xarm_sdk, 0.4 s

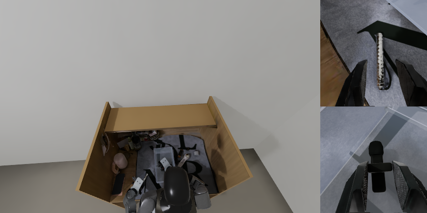R 265 70 37, 57 49 -66, 65 -76 0, 27. L 132 218 69, 67 -30 -67, -49 -86 -10, 35. Camera -93 65 1111, 69 2 -72, 1 -100 -2
right.set_servo_cartesian([265.3, 70.1, 36.7, -180.0, -48.8, 40.3])
right.set_gripper_position(284)
left.set_servo_cartesian([131.6, 218.2, 69.0, -171.3, -46.9, -36.1])
left.set_gripper_position(364)

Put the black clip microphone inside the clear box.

right.set_servo_cartesian([262.0, 78.6, 24.3, -180.4, -48.9, 42.2])
right.set_gripper_position(0)
left.set_servo_cartesian([131.5, 218.2, 69.0, -171.4, -47.0, -36.0])
left.set_gripper_position(368)
